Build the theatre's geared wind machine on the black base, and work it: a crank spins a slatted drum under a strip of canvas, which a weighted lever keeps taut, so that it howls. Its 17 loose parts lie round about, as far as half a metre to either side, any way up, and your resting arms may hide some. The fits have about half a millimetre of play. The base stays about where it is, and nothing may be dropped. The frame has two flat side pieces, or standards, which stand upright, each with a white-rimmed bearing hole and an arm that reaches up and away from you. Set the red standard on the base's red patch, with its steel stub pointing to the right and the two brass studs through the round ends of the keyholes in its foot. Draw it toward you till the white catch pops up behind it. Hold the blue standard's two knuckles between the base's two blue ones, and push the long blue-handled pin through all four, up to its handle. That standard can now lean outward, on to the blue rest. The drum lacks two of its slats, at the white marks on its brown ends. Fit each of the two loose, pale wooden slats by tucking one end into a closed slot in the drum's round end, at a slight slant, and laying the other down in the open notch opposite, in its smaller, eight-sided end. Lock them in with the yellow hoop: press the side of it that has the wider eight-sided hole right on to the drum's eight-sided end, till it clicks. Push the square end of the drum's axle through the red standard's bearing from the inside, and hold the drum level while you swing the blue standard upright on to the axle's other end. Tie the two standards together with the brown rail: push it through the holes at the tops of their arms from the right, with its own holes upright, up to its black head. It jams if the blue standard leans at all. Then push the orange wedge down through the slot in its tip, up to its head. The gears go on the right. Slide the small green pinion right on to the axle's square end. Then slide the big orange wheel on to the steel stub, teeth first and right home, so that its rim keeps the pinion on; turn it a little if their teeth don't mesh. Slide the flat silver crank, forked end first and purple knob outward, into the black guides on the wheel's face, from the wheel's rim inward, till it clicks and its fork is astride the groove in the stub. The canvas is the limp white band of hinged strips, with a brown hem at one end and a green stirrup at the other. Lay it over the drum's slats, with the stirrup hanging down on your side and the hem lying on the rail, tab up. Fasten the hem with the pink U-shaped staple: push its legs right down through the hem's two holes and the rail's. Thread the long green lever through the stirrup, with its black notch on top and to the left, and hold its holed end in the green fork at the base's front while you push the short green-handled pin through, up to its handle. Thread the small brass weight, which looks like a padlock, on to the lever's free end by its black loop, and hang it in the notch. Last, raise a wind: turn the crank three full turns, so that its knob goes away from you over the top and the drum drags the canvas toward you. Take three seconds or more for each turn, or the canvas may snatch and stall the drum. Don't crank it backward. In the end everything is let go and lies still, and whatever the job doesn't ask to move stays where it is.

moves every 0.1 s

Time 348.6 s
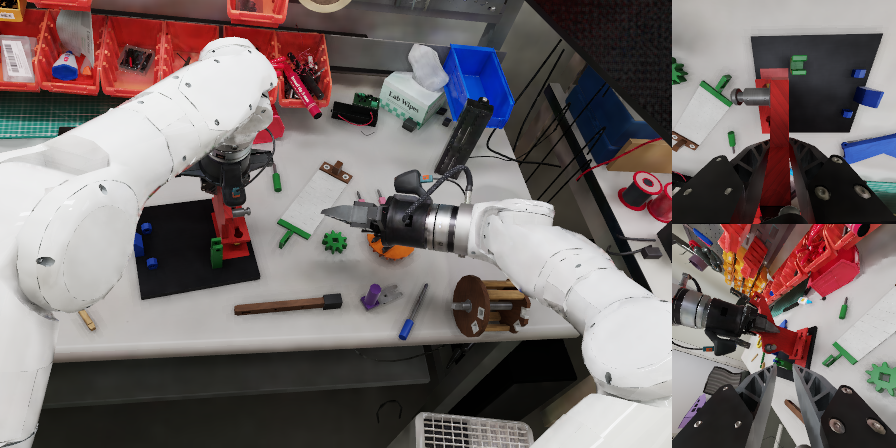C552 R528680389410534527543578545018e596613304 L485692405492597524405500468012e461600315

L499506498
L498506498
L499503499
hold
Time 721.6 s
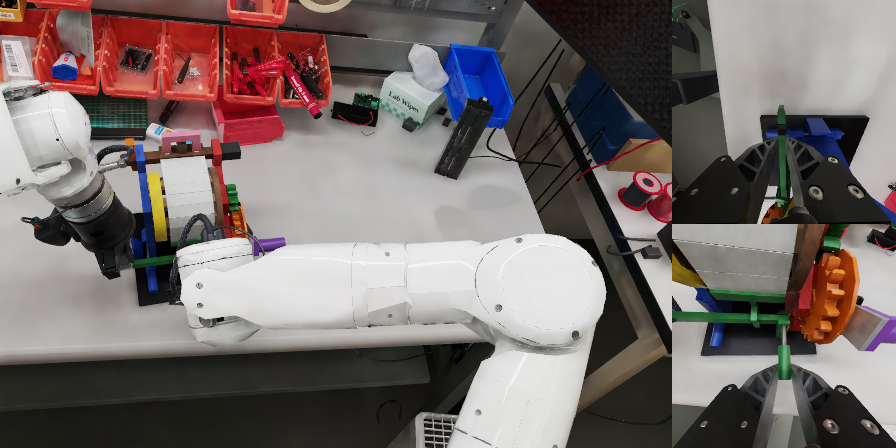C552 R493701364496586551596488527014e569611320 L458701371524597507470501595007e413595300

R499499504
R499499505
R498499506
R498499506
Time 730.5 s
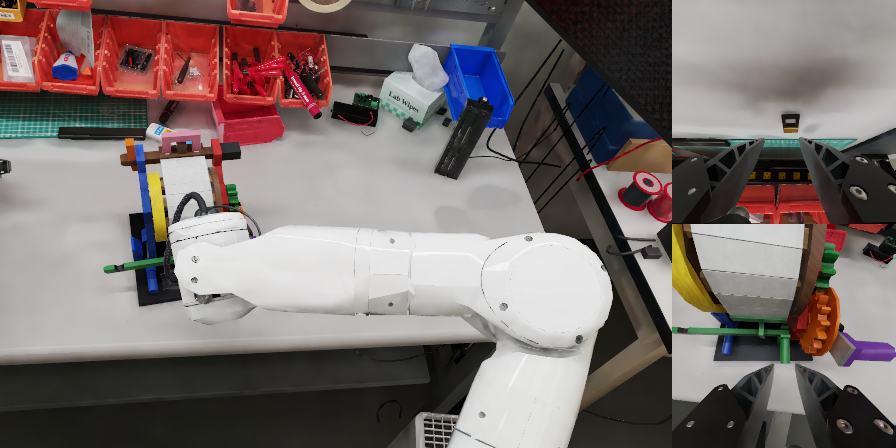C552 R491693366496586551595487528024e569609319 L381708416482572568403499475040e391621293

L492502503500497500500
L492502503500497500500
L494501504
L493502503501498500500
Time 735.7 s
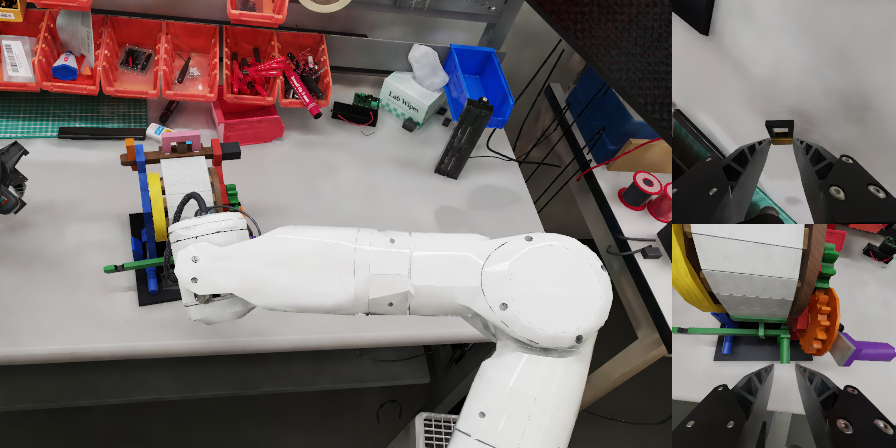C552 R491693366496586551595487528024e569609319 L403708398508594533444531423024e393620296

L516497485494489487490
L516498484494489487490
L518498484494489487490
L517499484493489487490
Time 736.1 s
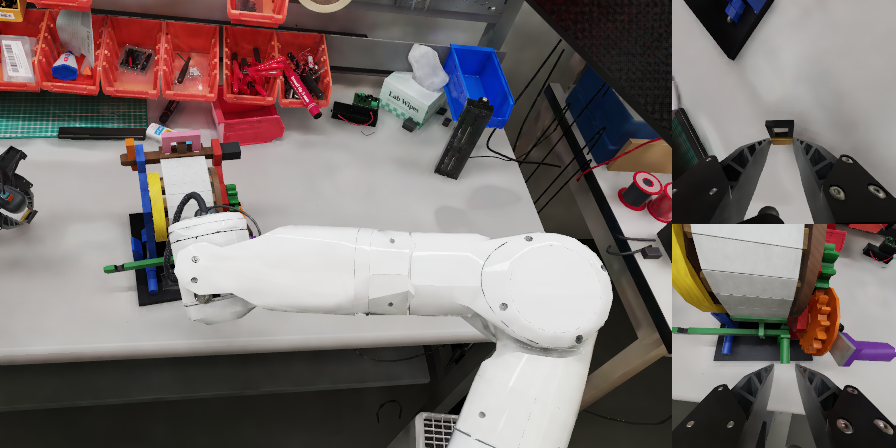C552 R491693366496586551595487528024e569609319 L410707391521594526464532412024e391621293

L518498484493490486490e493509494
L517498484493489486490e492510492
L517498484494489486490
L519498484494489486490
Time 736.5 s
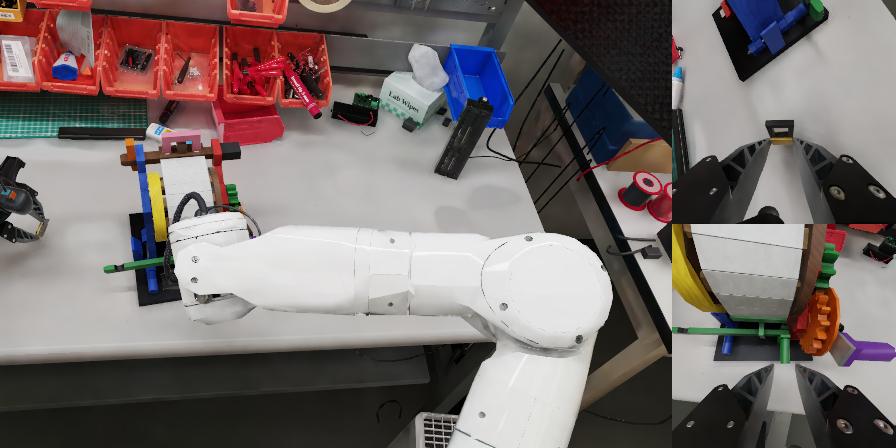C552 R491693366496586551595487528024e569609319 L417707384536591521485528405023e388624290

L518499483493489487490
L518499483493490487490
L519499483493490486490
L518499483493489486490
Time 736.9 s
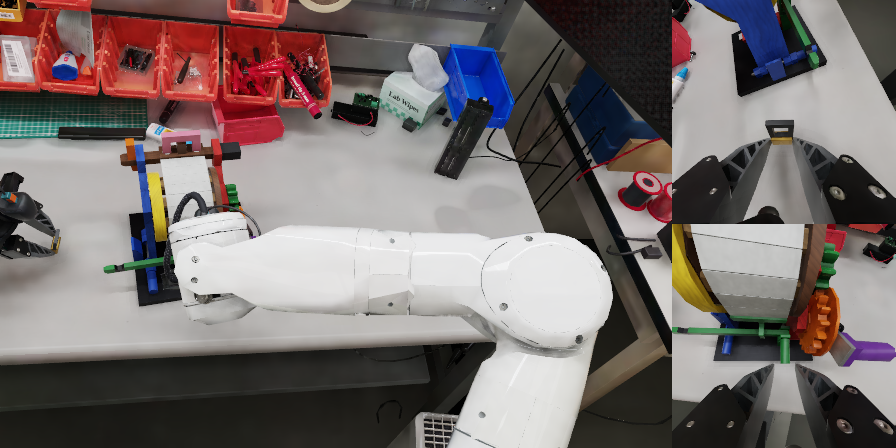C552 R491693366496586551595487528024e569609319 L425707377551584519505519402023e385627285

L519498482493489487490
L520498482493489487490
L522499484495491488490
L520500486496493490490
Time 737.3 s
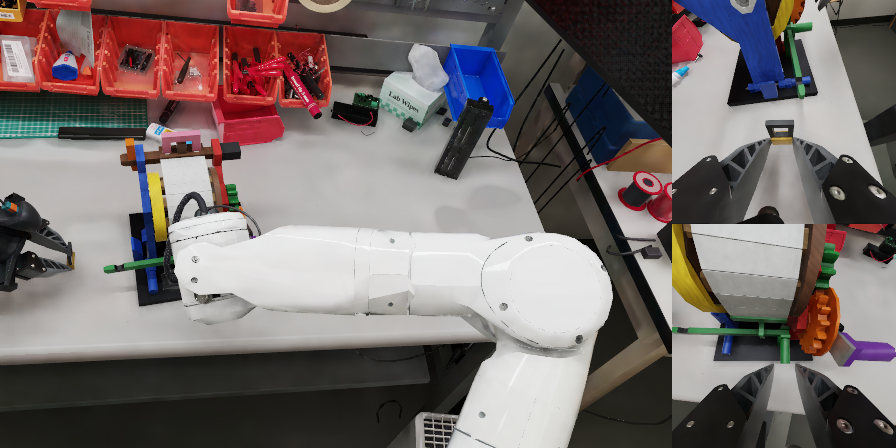C552 R491693366496586551595487528024e569609319 L433706370562576520522507403023e382630279

L516500489497495493490
L513501493498496495490
L512501495498497496490
L510501495498498497490
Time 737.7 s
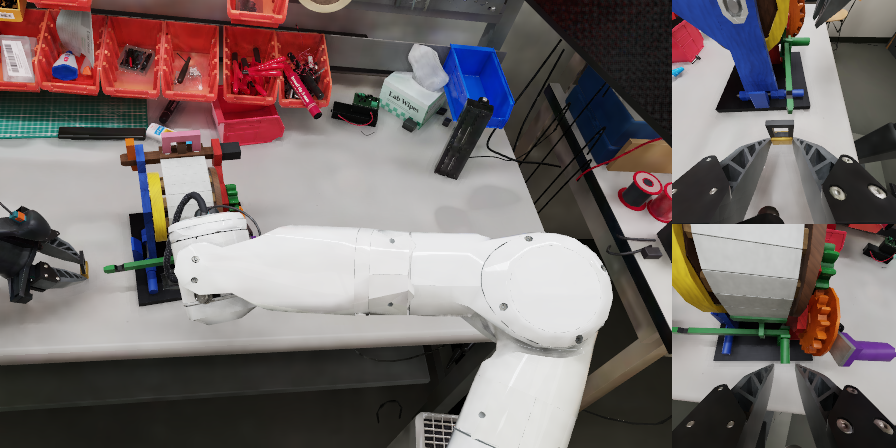C552 R491693366496586551595487528024e569609319 L439707368566572521527502404023e381631276

L508501496499498498490
L506501498
L506502499500499499490
L506502500
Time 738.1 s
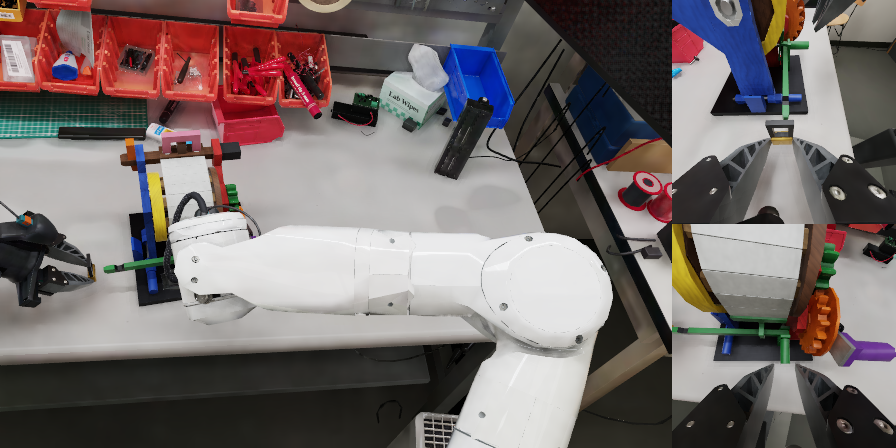C552 R491693366496586551595487528024e569609319 L441707367567571521529501404023e381632275

L506503499499500499490
L506503499
L504502500
hold
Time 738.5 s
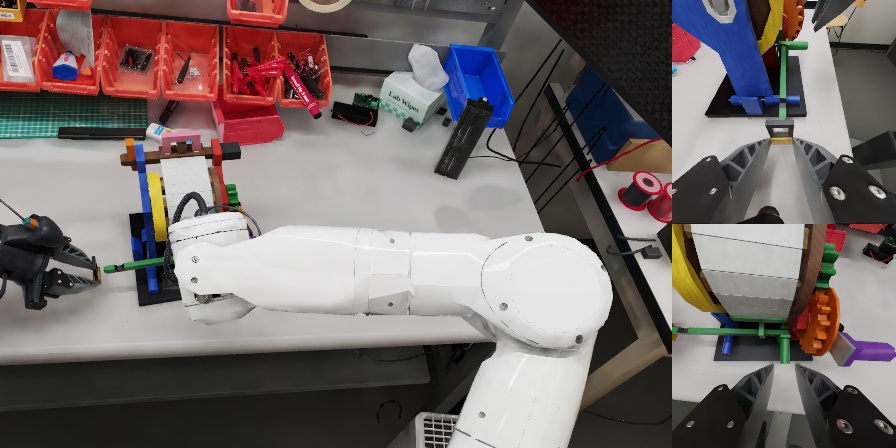C552 R491693366496586551595487528024e569609319 L443708367568571521529500404023e381632276

hold
hold
L502502500501500498490
L503504501
L503505500501500498490
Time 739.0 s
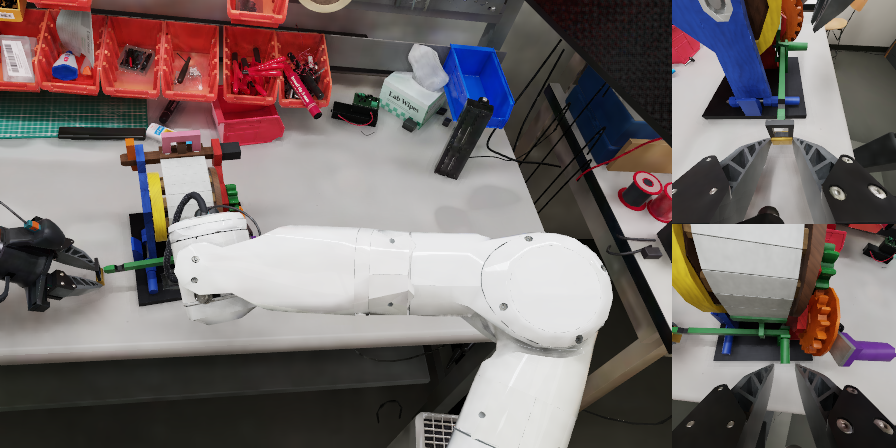C552 R491693366496586551595487528024e569609319 L444709367569569521529501404023e381632276

L503504501502500497490
L504503501
L503501502
L505499502
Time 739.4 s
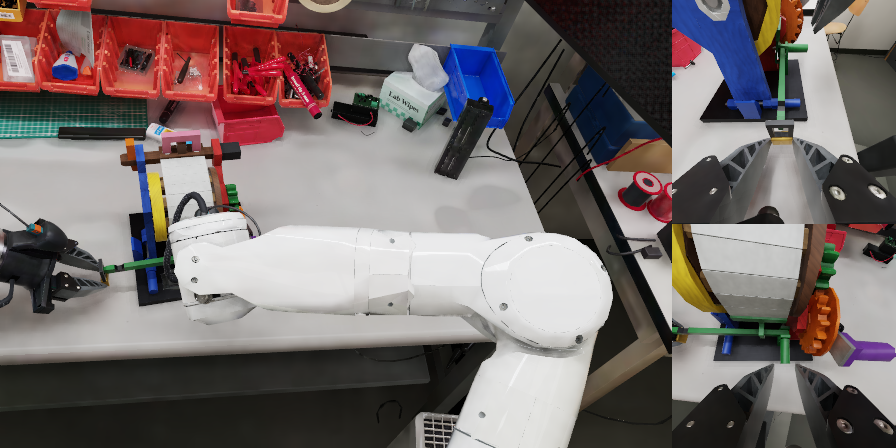C552 R491693366496586551595487528024e569609319 L446710367571567523529501404023e381633276

L506499502
L507499502
L507499503
L505499502
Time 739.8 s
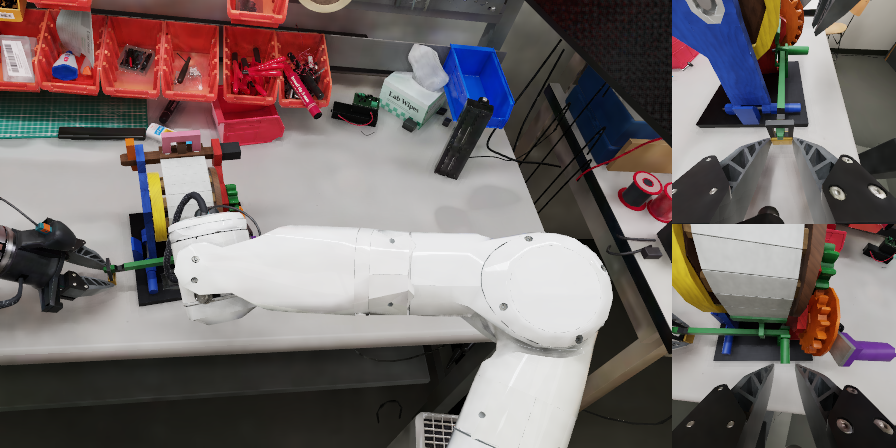C552 R491693366496586551595487528024e569609319 L448710368571567522529501404023e381632278

L505499502
L506499502
L505499501
L504499502
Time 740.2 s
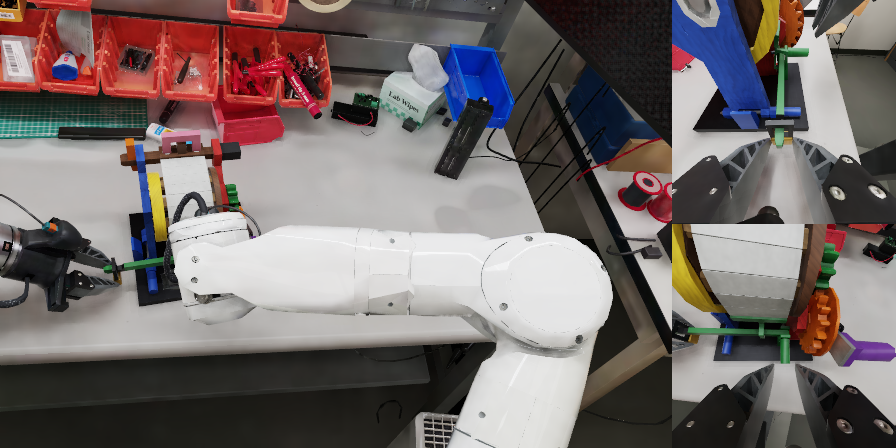C552 R491693366496586551595487528024e569609319 L450710368571567522529501404023e382632278

L505500502
L505501502
L503502501
L501503501
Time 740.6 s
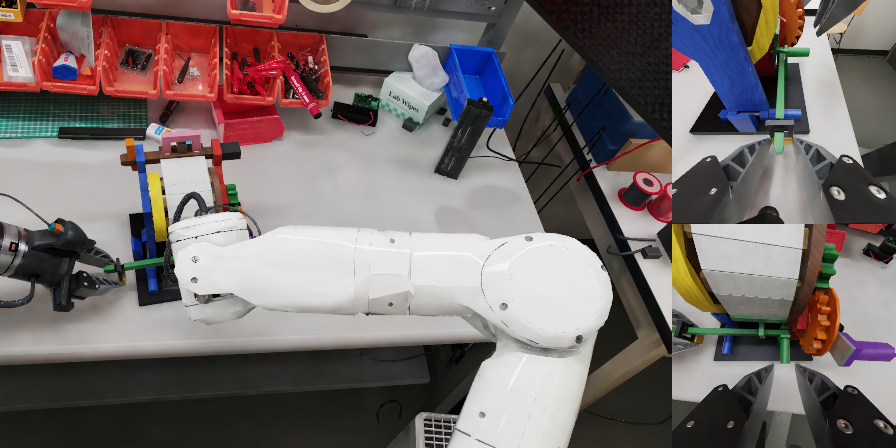C552 R491693366496586551595487528024e569609319 L452711369571567522529501404023e382632279

L501503501
L500503501
L499503501
L499502501
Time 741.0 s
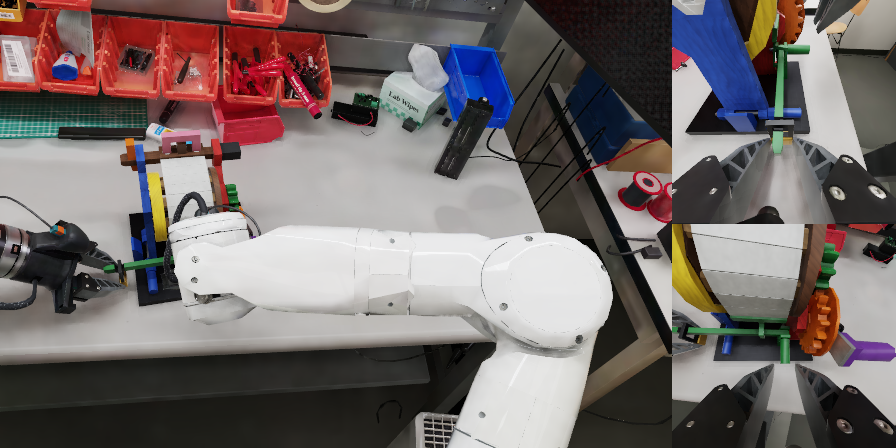C552 R491693366496586551595487528024e569609319 L452712369571567522529501404023e382632280

hold
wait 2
L499500501500500500514
L500500500500500500513
L500500500500500500511
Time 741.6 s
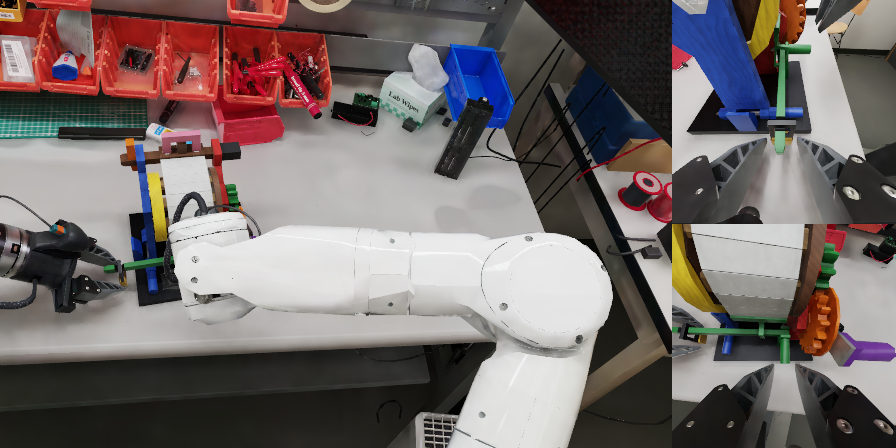C552 R491693366496586551595487528024e569609319 L452712369571567523529501404034e382632280

hold
hold
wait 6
R503495497501497500500 L497497498
R506491493502494500500 L493494497
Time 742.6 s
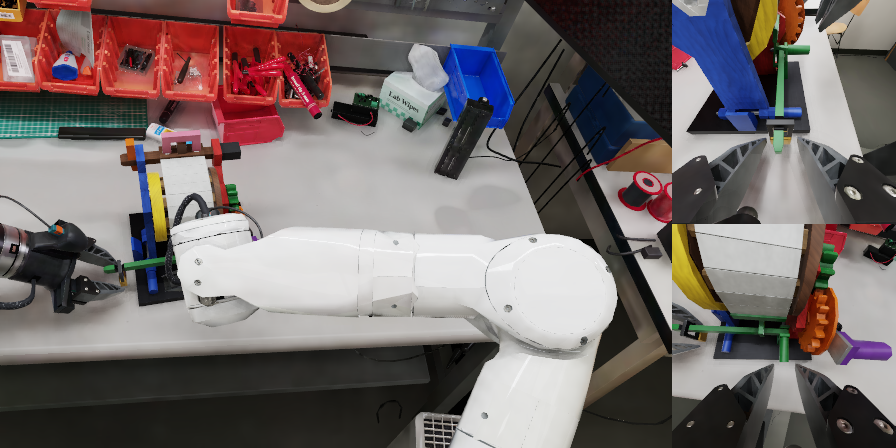C552 R492693365495586551594487531024e571609318 L451711368571567522529501404035e382632279

R508487492503491500500 L489491496499499500500
R510485492503488499500 L487490496499498499500
R511484493504485499500 L486491494499496498500
R512484494505484500500 L486493492497493497500
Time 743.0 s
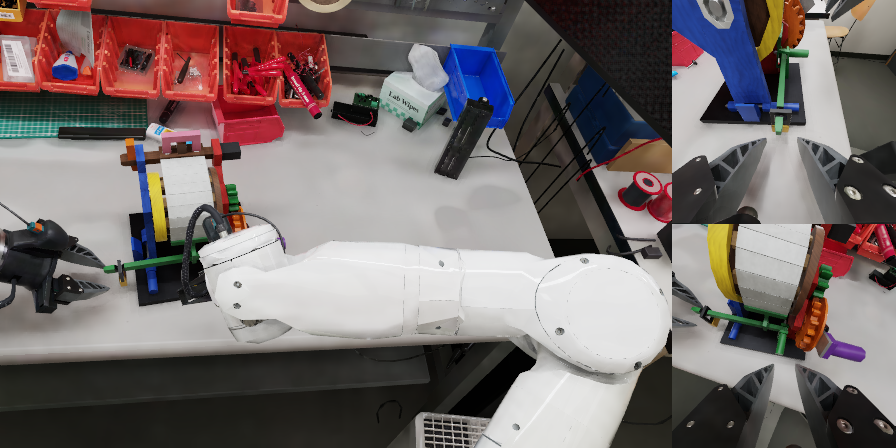C552 R495687362487583554586483548024e581608313 L446708366571566524533498406035e380633274

R512487495505484500505 L492496488495490495500
R512488497505483500505 L497498485494489494500
R511490498504483500505 L505499482493487495500
R511490499504484500500 L511499481492485496500
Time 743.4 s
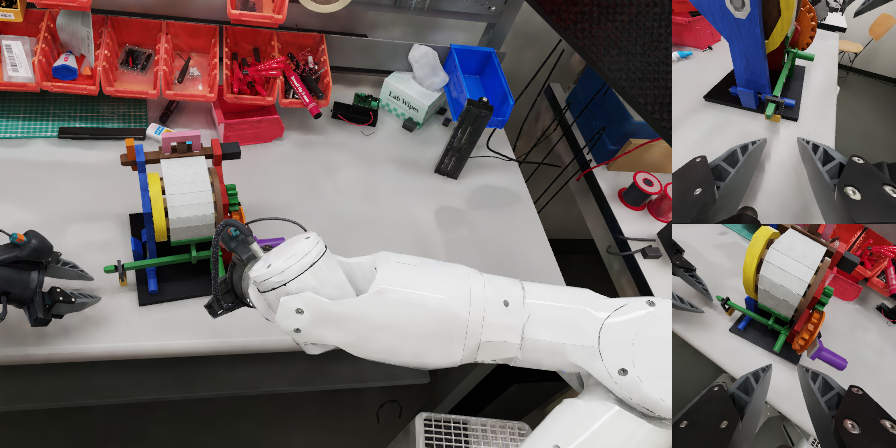C552 R499682361474580554571478567029e594612305 L445708360570565530550486414035e378637263

R511492500504484500500 L521495482493486499500
R511494500504483500500 L526493486495486502500
R511495501504484500505e525513477 L532490492497487506500
R511496501504484500505e521508476 L534492495498487509500
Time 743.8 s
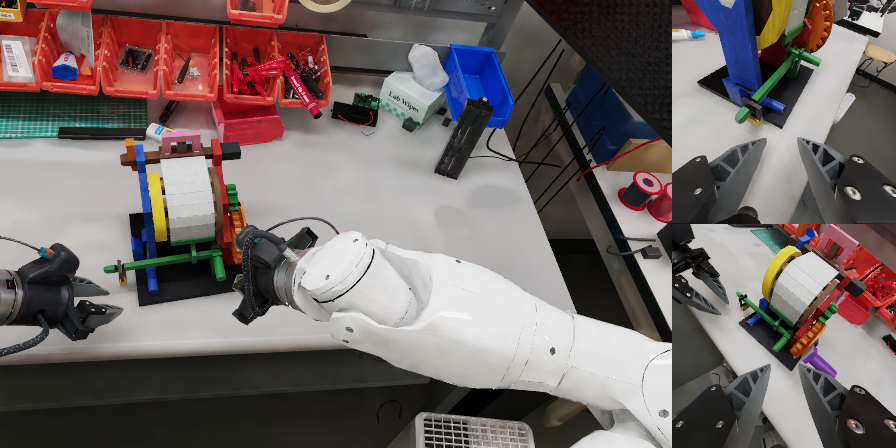C552 R502680361460576551551472581033e604618297 L454707356558571540569483429035e378639257

R512495504505484499505 L535492501500489510500
R512496505505484499500 L535495503501489511500
R512497506504484499500 L531498507503487510500
R512498507504484499500e509499483 L530499508504487508500
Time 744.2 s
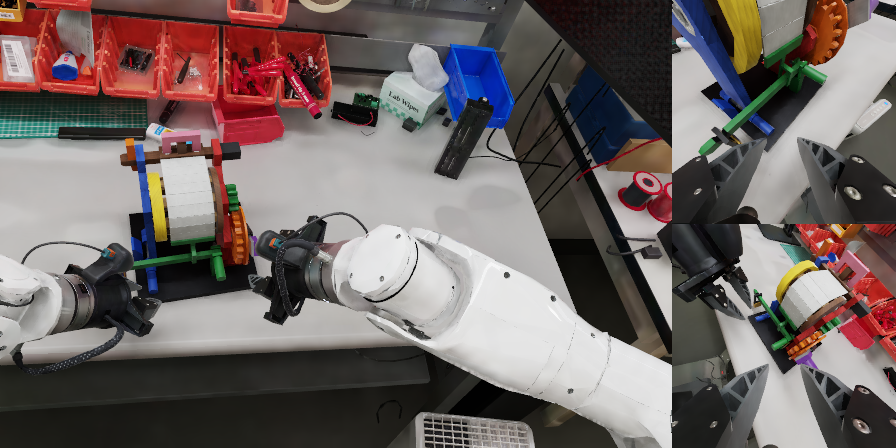C552 R506678362449574545528465589036e610622290 L466705359538576552584495445035e380633271

R512498509504484499500e506496487 L526503507503486506500
R513498510505484498500 L524503508504485504500
R512499512505484499500 L521505507503485502495e524496551
R511500512504484499500 L519505507503485500495e527502548
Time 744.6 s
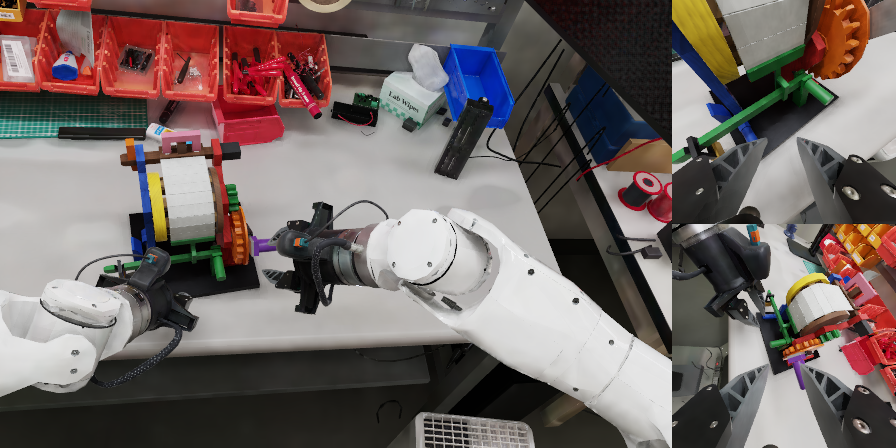C552 R509677366440572536504458591036e612621287 L474706364521575563594501467032e388628291

R511502514504484498500 L517503507503486498500
R510504515504484498500 L514503507502488499500
R507505510502491499500 L508502504501493499500
R506505509501494499500 L506501503501496499500
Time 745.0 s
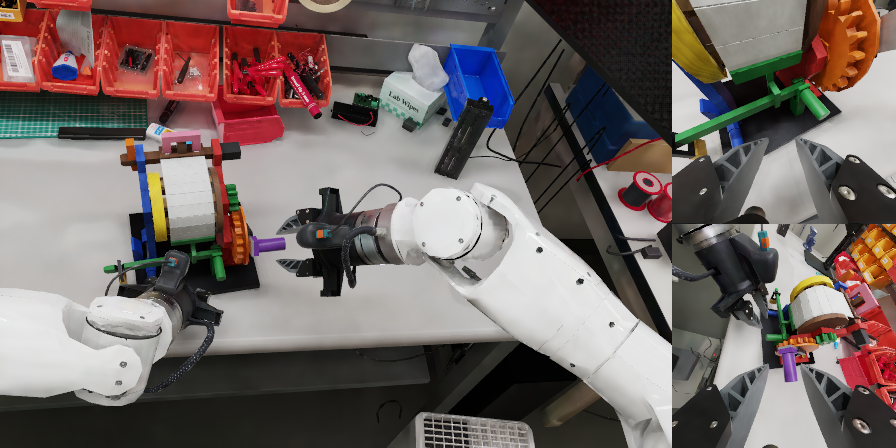C552 R512677371435571528487453587036e610621289 L479708366513573568598500482031e396628303

R503505507501493499500 L503500503501496499500
R505505509501494499500 L505500503501497500500
R503504505501495499500 L503500502501497500500
R503504505501496499500 L502500501
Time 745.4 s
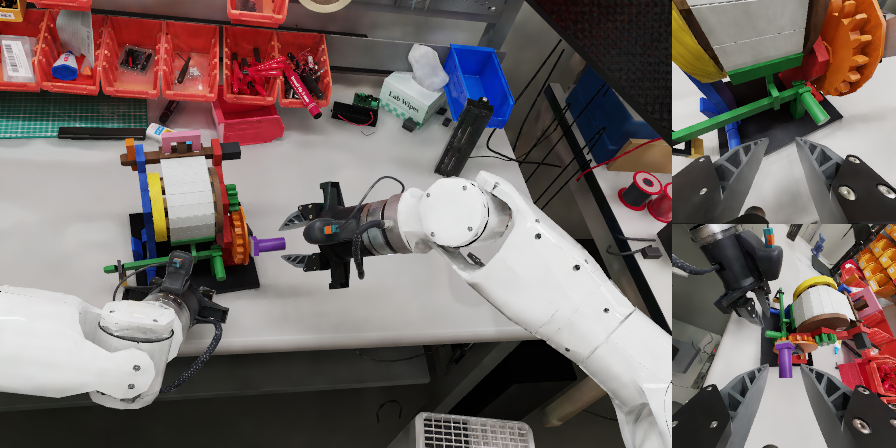C552 R513678373433571524479451585036e609621291 L480708366510572569599500486031e399629306

R502504505500496500500
R503505506500497500500
R503505506501497499500
R502504503
